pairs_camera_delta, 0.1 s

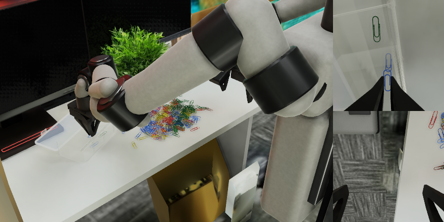R 200 -52 1166, 2 83 56, -70 -39 60, 89. L -213 60 1167, 1 82 57, 79 34 -51, 8. Camera 773, 0 -82 -58

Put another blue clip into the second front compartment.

R: position x=+5 y=-9 z=-1 rotation rx=-0.3 ry=-0.3 rz=+0.1 | L: position x=-1 y=+9 z=+9 rotation rx=+0.2 ry=+0.6 rz=+1.0 grip=-3
